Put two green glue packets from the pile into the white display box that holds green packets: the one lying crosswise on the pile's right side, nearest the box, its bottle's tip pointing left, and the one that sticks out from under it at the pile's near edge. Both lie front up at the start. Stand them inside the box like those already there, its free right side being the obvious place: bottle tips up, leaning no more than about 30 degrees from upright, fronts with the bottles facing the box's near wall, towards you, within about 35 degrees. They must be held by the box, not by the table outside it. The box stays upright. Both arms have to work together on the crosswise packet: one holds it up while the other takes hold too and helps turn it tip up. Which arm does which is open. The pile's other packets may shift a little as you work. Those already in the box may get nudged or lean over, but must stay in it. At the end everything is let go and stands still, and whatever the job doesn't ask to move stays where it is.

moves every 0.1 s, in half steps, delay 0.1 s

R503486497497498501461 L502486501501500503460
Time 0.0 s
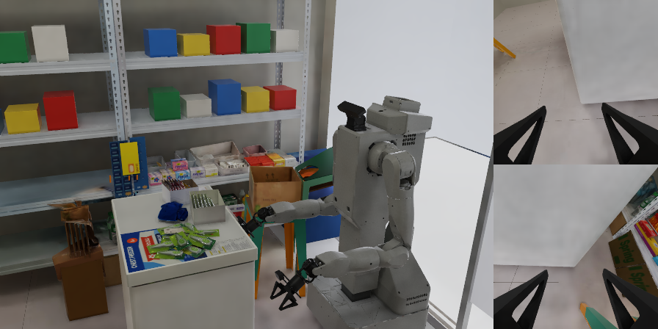C520 R483802774422561482465482592089e628773818 L532801636427560466467513593089e672773696 E500531

R506476496496498501461 L506476502502500505460
R511444487488494504475 L513446500506502513460
R520424482483492505495 L522426499509502516475
R522406480483490506500 L526408499510502521491
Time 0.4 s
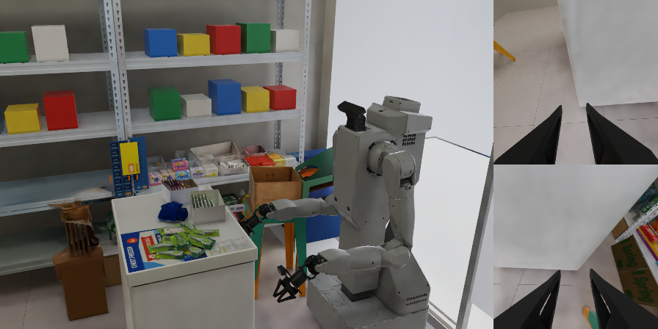C520 R485790770421556474462488592049e629773818 L534790636422554468467507594031e675773696 E500531

R523402479481490506500 L525402503509504522500
R523398479480490508500 L524400504511504523500
R520398480480490508500 L525402503511504521500
R523400477481490506500 L525398503511504521500
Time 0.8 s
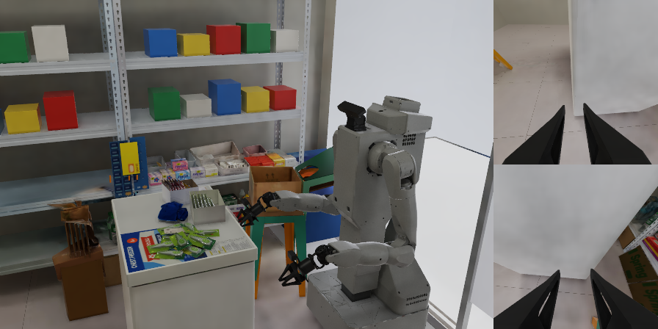C520 R489769765421546461455499589049e631773819 L538769636413542474469496595030e679773697 E500531

R521400478481490506500 L524400504511504523500
R520396473478490507500 L522400504511504523500
R520396473478490507500 L520402503511504523500
R520396473484490513500e482498508 L516398502513506524500e496500494
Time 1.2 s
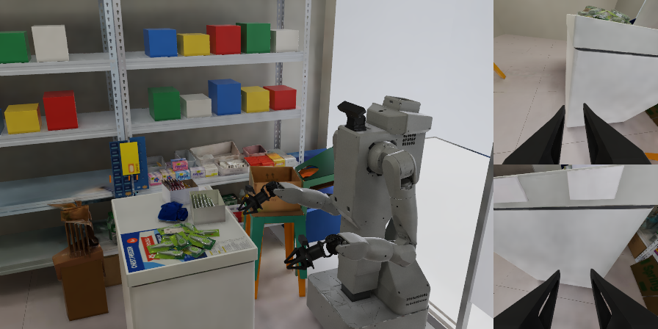C520 R494746760422535448448510585049e630773820 L543745636406527480475483595030e680773697 E500531

R519392473489490519500e477496521 L514396503514508526500e490500488
R516396478499490525500 L509394499514510526500
R516394478504492531500 L508390495511510528500
R518392475505492534500 L504388499513512528500
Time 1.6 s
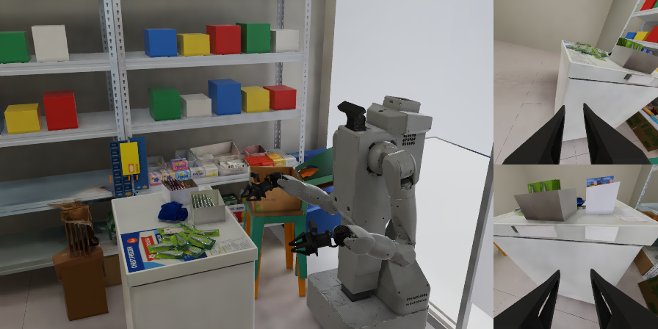C520 R498726756420520443442504582049e626772822 L546726636402512488485473595030e677773695 E500531

R518394475503492533500 L504390501515512529500e463500480
R517392476505490534500 L505390498515512529500e460498475
R517392476505492532500e443486533 L506390496513512528500
R515396478505492532500 L507394492511510528500
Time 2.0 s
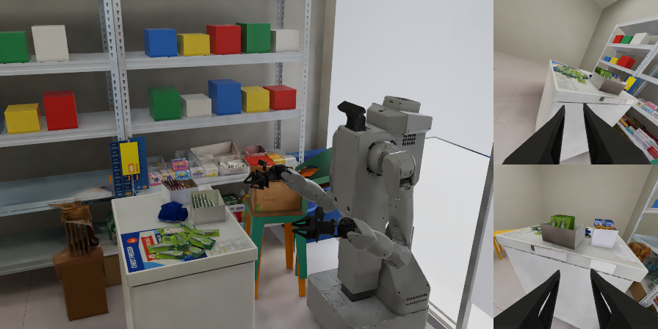C520 R502705751421503438438488578049e619771826 L547704636400493496499462592030e669773692 E500531

R513402477504492531500 L504396501513512528500e453494476
R507430486503496522500 L502428501510508519500e477494470
R506456489503496514500 L502454494505504510500
R502482494502498505500 L500484494
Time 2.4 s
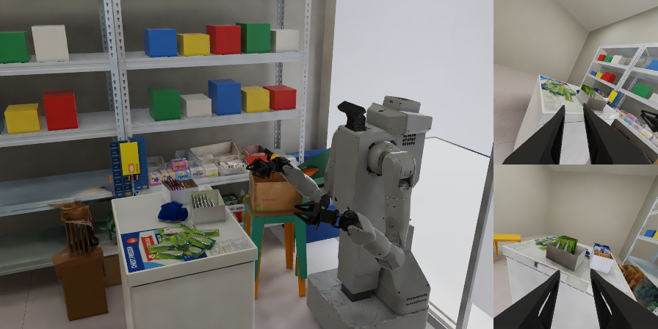C520 R504688747424490435439477575049e610769829 L548688637402479502512457590030e663772688 E500531

L499494497e500498494
R498504499 L497504497e506500496
R498506499 L497504497
R498506499 L498506499
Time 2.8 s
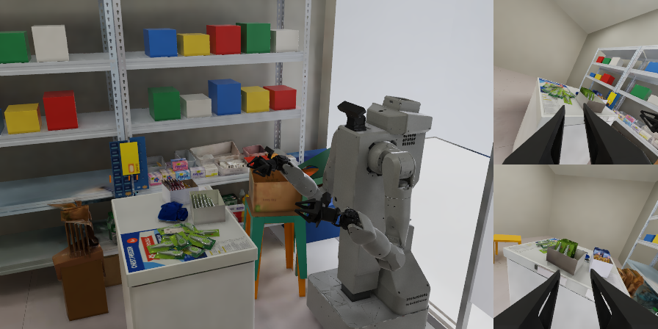C520 R505687747425490435439476575049e608768829 L549686637403477503513457589030e663772686 E500531

R496506499 L498506499
L498506499
L498504499
hold
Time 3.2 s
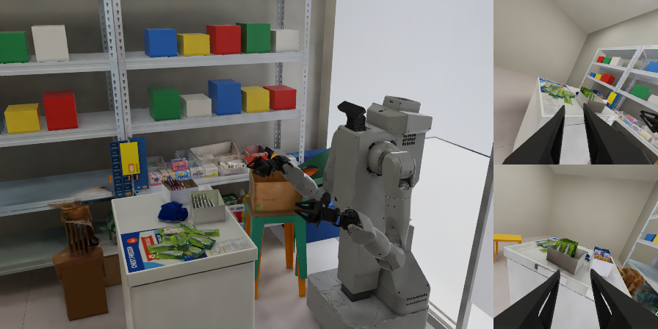C520 R504687747425490435438476575049e608768829 L548686636403477502512456589030e663772686 E500531

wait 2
B505502500
B510503500
B514504500
B518505500
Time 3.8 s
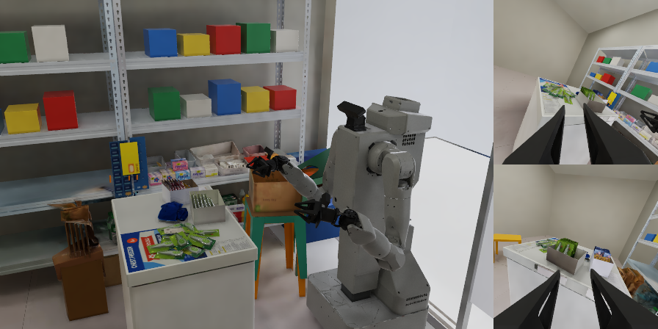C520 R503688746425490435438476575049e607768828 L547686636403477502512456589030e661772685 E500531

B519506500
B519506500
B519506500
B519506500
